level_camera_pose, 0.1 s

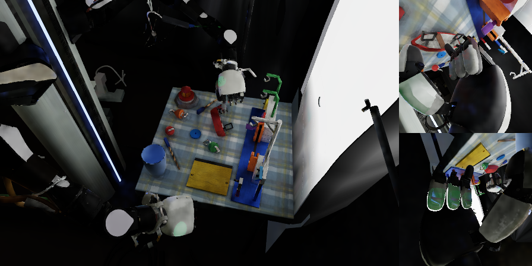R -93 702 300, -16 45 88, -93 -36 2, 65, tips 47 123 71, 58 37 85, 27 85 -4, 45 78 -12, 57 81 -32. L 93 750 710, -51 86 -9, 18 0 -98, 49, tips 36 -110 75, 40 -38 82, 18 -76 6, 34 -76 -8, 48 -75 -21. Camera 815, 0 79 61, 100 0 0
R477676325484545588407464502065t500500500i500500500m500500500r500500500l500500500 L523688428449586491518500402049t500500500i500500500m500500500r500500500l500500500

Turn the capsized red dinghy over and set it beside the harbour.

R477676325484545588407464502071t500499500 L523691427449585491518500402045
